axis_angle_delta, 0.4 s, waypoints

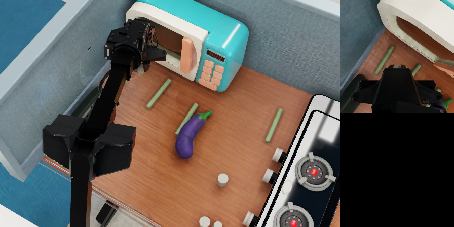R 427 170 75, 22 14 -96, 56 -83 1, 13. Camera -11 -160 857, 42 25 -87, 51 -86 0

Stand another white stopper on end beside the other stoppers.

position: -2.8 -3.9 3.5; rotation: 0.13 -0.23 0.96 3.4; gripper: 0.9
